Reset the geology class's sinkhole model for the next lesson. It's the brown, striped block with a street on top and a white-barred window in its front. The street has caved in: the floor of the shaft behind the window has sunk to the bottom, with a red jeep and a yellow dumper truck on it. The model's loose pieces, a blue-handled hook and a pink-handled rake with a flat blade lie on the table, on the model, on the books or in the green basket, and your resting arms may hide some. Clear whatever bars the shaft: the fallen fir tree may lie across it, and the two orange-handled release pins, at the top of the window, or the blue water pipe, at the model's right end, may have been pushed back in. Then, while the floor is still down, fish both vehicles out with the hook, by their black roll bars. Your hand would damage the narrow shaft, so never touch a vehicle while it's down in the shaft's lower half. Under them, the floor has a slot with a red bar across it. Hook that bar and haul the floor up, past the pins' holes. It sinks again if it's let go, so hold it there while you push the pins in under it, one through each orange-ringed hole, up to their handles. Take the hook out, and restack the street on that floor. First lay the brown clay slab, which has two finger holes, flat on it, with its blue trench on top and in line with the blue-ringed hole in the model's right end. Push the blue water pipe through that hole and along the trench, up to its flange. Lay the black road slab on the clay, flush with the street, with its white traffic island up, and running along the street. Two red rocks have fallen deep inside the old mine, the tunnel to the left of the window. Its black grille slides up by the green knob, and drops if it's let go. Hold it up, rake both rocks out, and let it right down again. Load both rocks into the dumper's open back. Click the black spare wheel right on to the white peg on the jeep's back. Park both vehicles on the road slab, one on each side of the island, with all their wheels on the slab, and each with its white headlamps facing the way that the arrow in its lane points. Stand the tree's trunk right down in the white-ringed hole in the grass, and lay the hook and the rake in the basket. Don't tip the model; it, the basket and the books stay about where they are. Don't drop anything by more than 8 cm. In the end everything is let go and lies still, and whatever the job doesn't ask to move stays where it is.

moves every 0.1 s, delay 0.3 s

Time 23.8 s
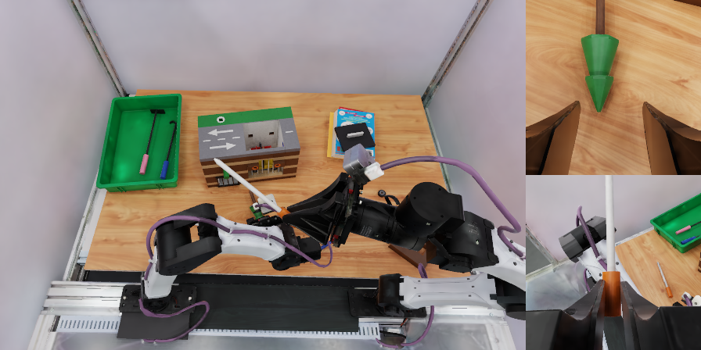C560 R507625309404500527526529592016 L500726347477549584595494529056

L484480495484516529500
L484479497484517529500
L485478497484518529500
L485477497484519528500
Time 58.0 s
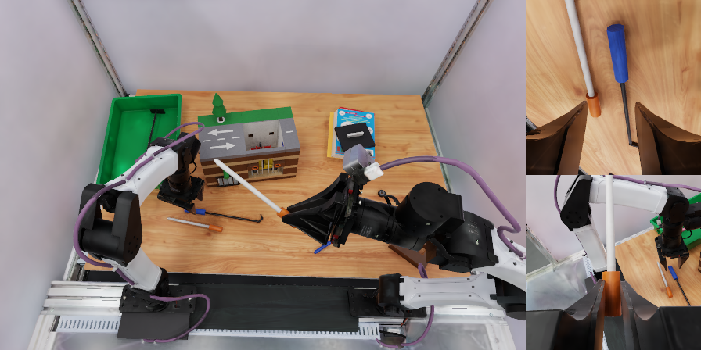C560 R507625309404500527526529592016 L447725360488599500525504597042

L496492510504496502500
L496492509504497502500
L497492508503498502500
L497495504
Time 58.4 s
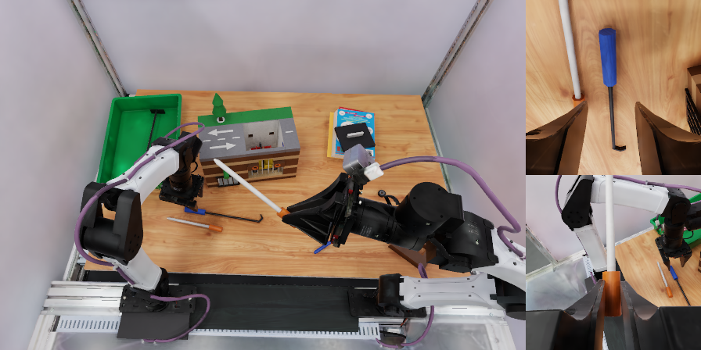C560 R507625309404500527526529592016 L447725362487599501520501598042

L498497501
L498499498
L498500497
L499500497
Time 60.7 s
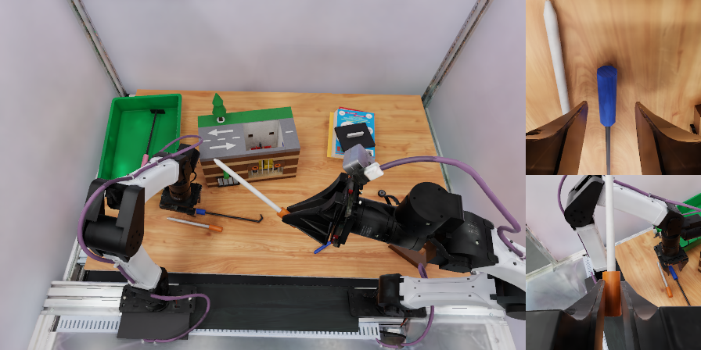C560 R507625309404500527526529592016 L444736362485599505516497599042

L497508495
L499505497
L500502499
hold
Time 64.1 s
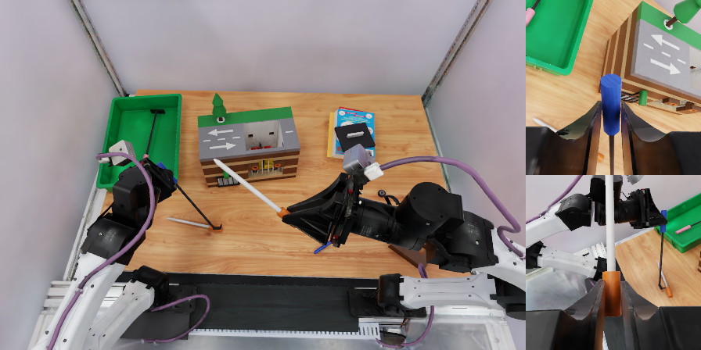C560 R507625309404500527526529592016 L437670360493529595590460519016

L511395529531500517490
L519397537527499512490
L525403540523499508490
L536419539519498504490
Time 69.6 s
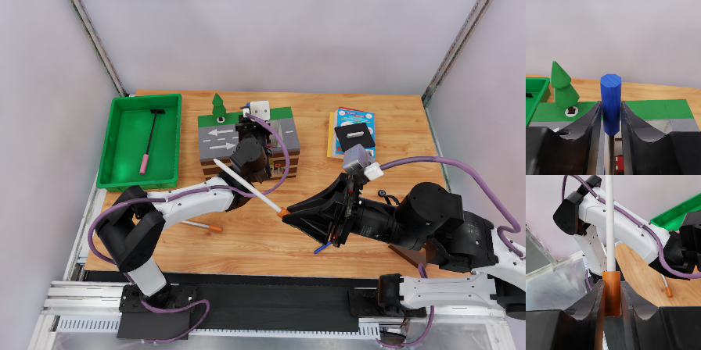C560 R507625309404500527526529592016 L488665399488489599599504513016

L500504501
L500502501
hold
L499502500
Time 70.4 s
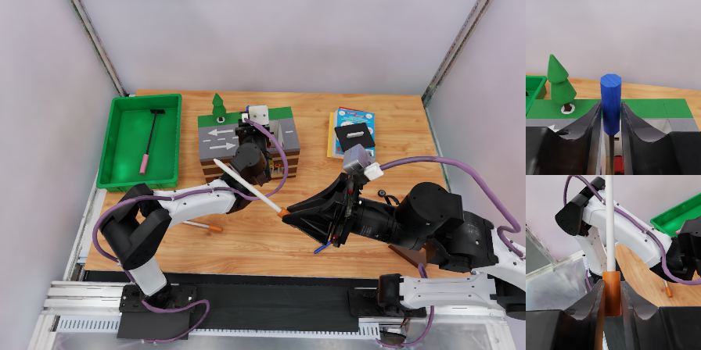C560 R507625309404500527526529592016 L489667399488487598599501513016

hold
hold
hold
hold
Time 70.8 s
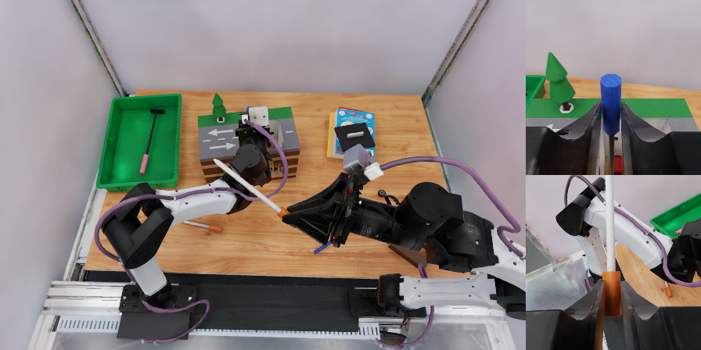C560 R507625309404500527526529592016 L489667399488487598599501513016

L502500500
L505500500
L508500501
L509499501
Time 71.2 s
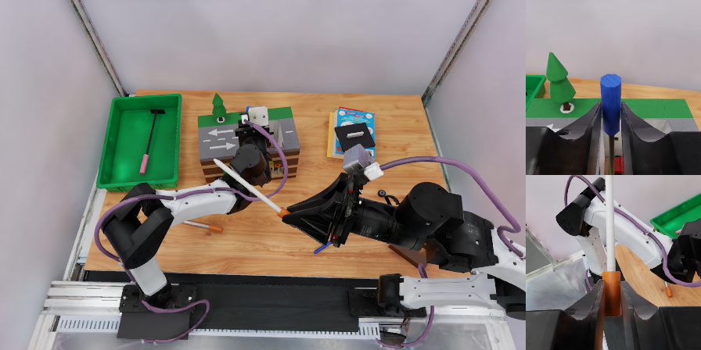C560 R507625309404500527526529592016 L488667399487487598599501513016

L510495502
L510492503
L513492503
L513492503
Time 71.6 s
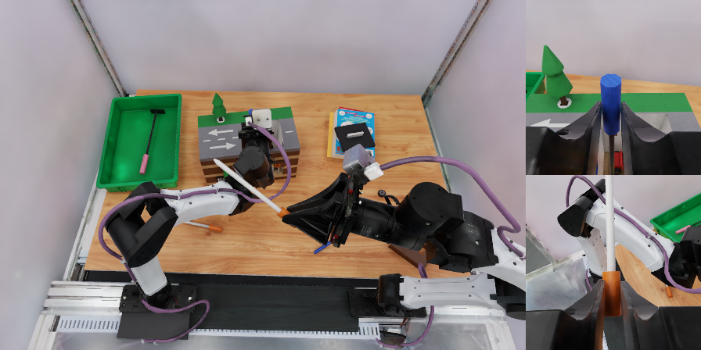C560 R507625309404500527526529592016 L490670399487488598599502514016

L510492503
L506490503
L503484503
L503480503
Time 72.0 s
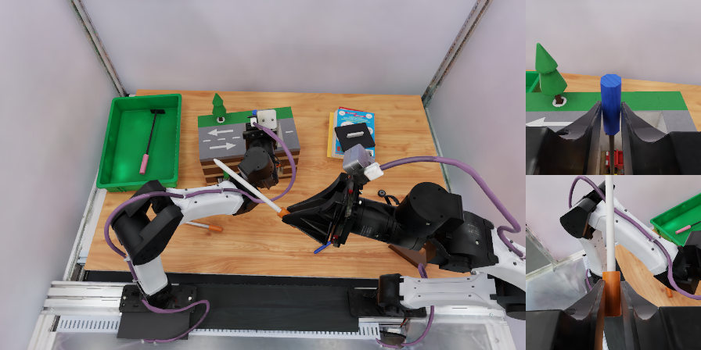C560 R507625309404500527526529592016 L493671399487488598599503513016

L503476503
L502473502
L501470502
L500465502
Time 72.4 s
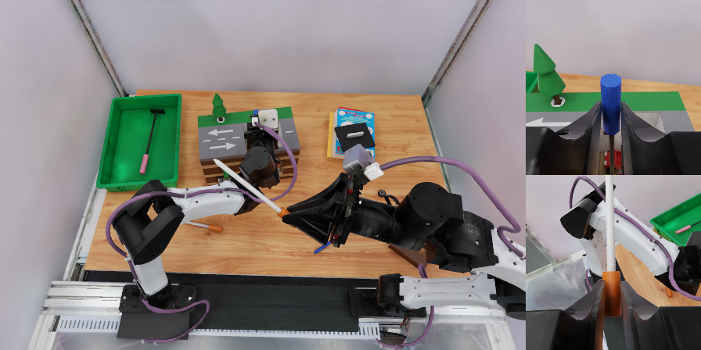C560 R507625309404500527526529592016 L493669399487488598599503513016

L499459501
L498455500502500498490
L496451501502500497490
L495449502502500497490
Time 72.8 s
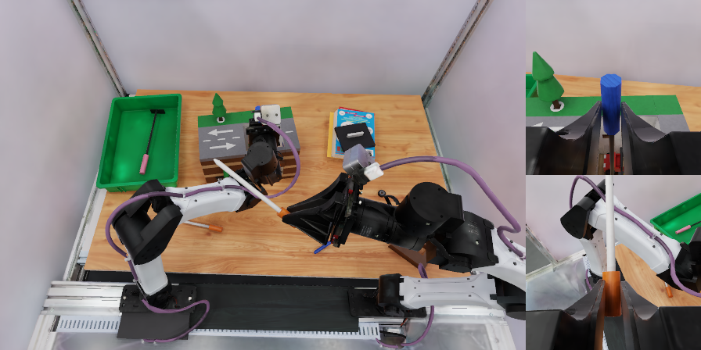C560 R507625309404500527526529592016 L495667400487489599599504513016

L495447503502500497490
L493446505502500497490
L493446505503500497490
L492445505503501497490
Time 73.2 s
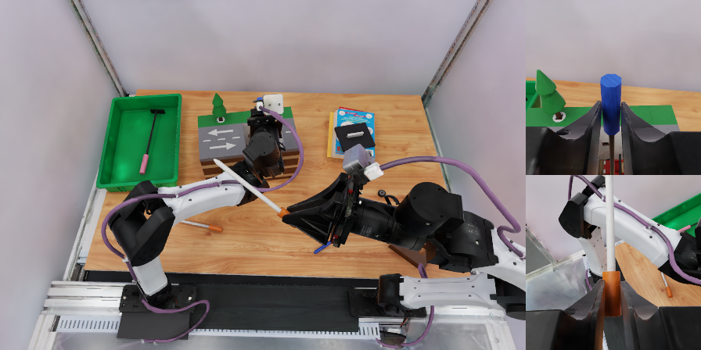C560 R507625309404500527526529592016 L495659401487489599599505513016

L491443505503501497490
L490441504502501497490
L492439502503501497490
L493441500502502497490
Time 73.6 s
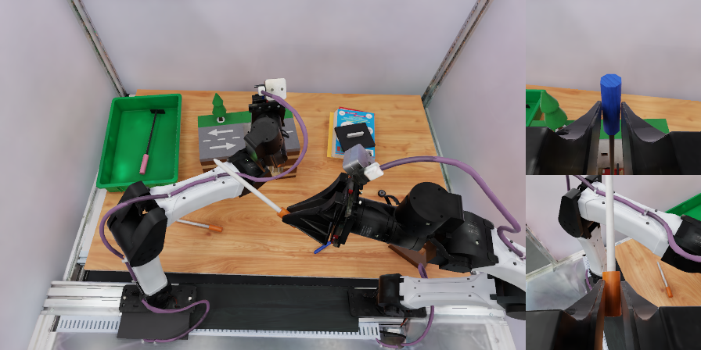C560 R507625309404500527526529592016 L496649402487489598599505514016

L493444500502502498490
L494447500
L495456501
L496465503
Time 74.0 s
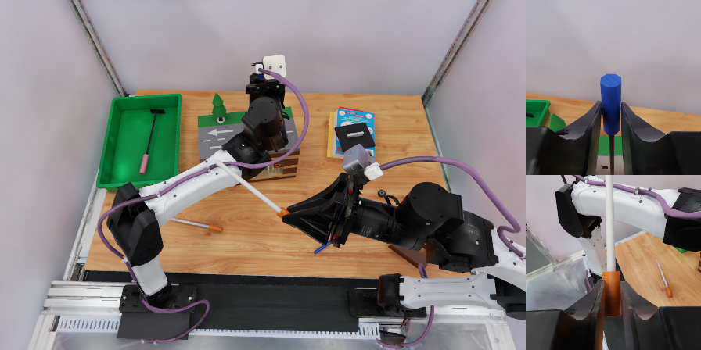C560 R507625309404500527526529592016 L495634403486488598599502515016

L498480504
L499490505
L499493504
L498490503
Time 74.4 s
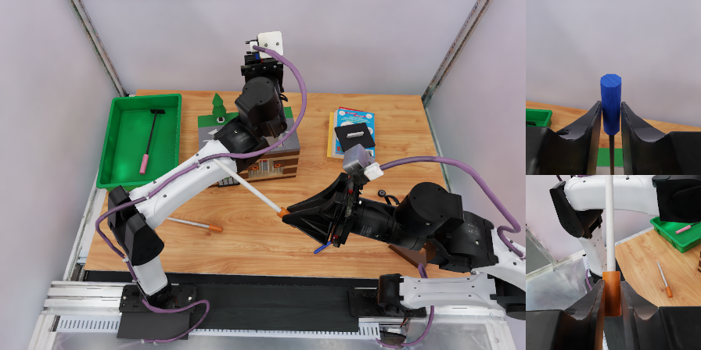C560 R507625309404500527526529592016 L494623402485487598599501515016

L497488503
L497486502502502498490
L497487502502502498490
L499491501
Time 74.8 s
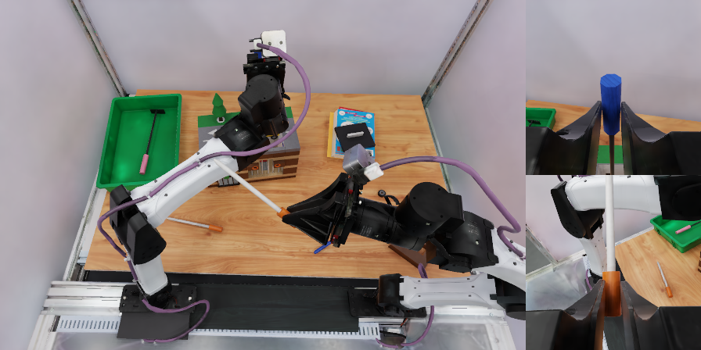C560 R507625309404500527526529592016 L494625403486489598599504514016

L501496500
hold
hold
hold
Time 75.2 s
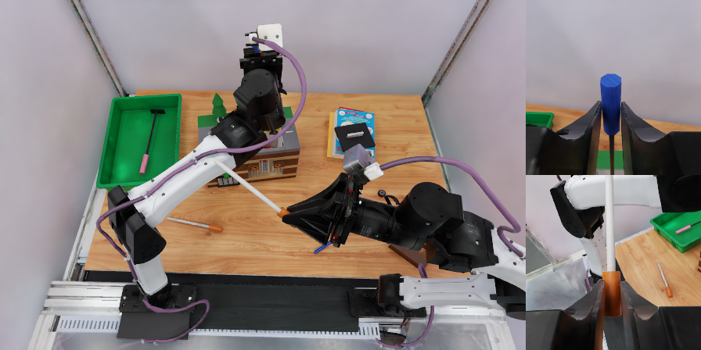C560 R507625309404500527526529592016 L494622404487487598599502513016

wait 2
L492499495501507500490
L485499492501515500490
L476500483501524500490
L469496474501531499490
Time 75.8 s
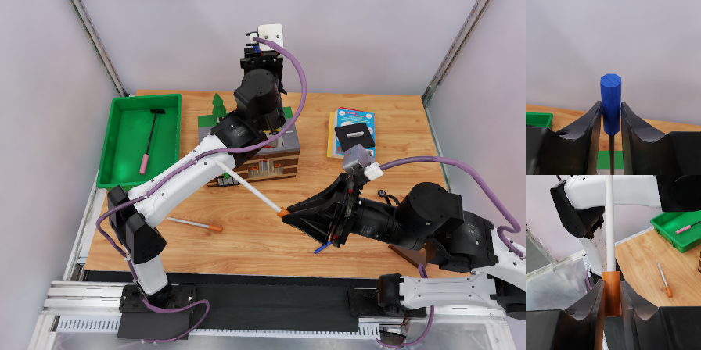C560 R507625309404500527526529592016 L494622404489487599599502512015

L473493464501536499490
L481497460501539499490
L490506458500541501490
L497516458498543503490
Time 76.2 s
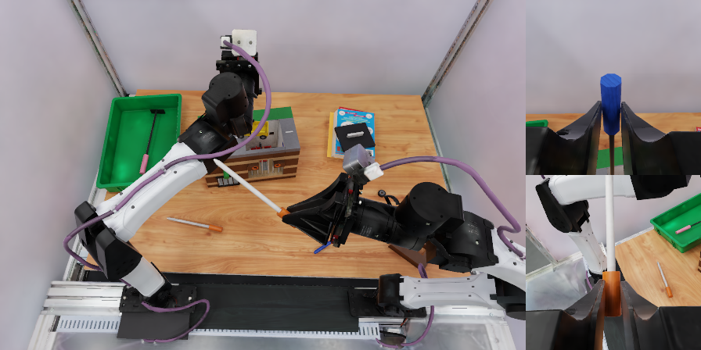C560 R507625309404500527526529592016 L482620399510486599599502490015

L502521457497544504490
L505521454497545504490
L510522451497545504490
L513522449497545503490
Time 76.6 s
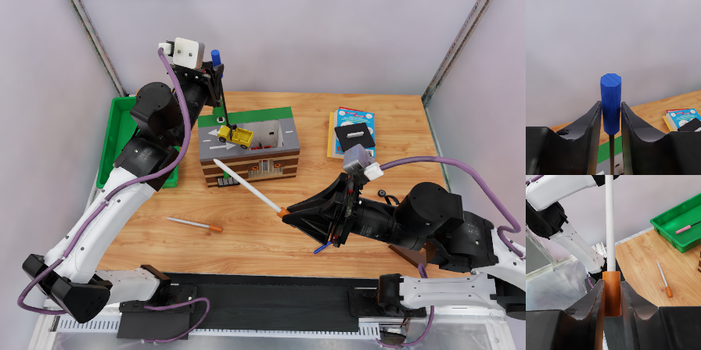C560 R507625309404500527526529592016 L473617388542484589590501457016

L518523448497545503490
L519523448497545502490
L523524447499544502490
L524525446500544501490
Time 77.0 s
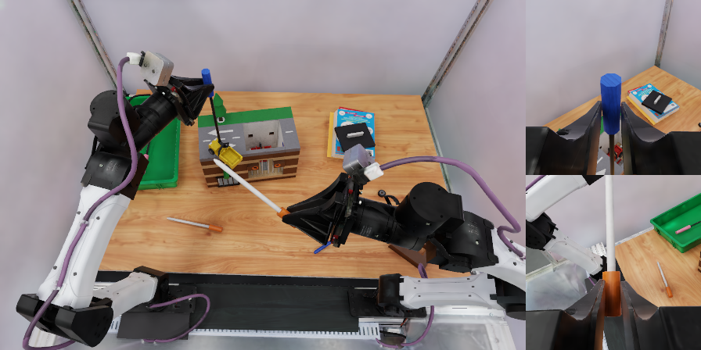C560 R507625309404500527526529592016 L472620375572486568569501427015

L533535451501536501490
L540544457502528500490
L545552472503513499490
L549554485503501499490
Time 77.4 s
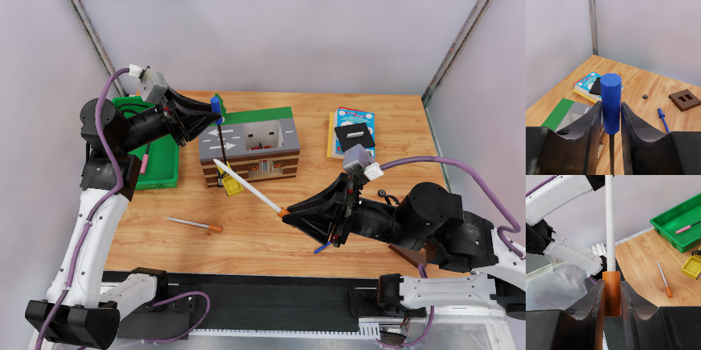C560 R507625309404500527526529592016 L478627362593488534534499406015

L546554503504488498490
L543554517505478498490
L535554525505474498490
L528553529505473498490
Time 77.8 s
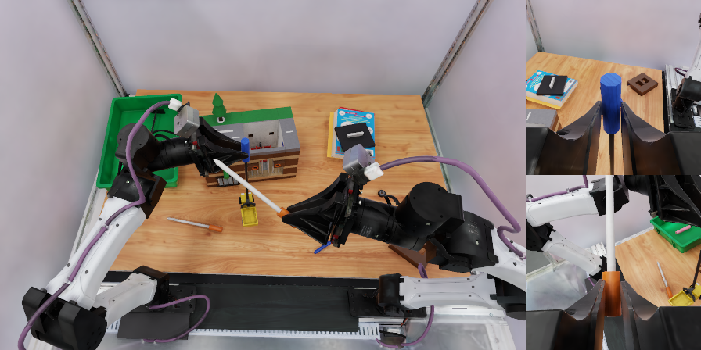C560 R507625309404500527526529592016 L494644350598489516515496401016

L514547529505477498490
L503541524506481498490
L495526518507486497490
L494515512508490496490
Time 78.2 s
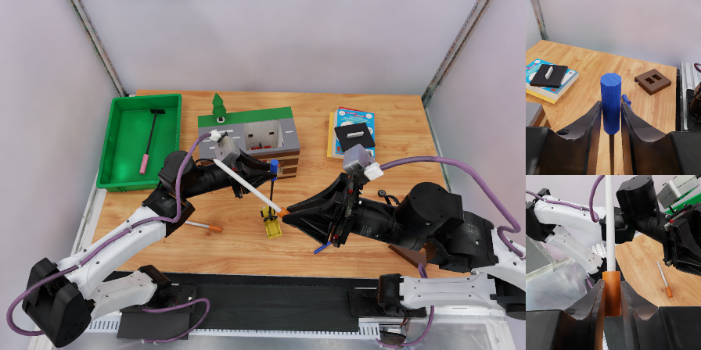C560 R507625309404500527526529592016 L507663351595492529529495404016

L495511508507493497490
L496513505506494497490
L496517504505495498490
L496519504504495499490
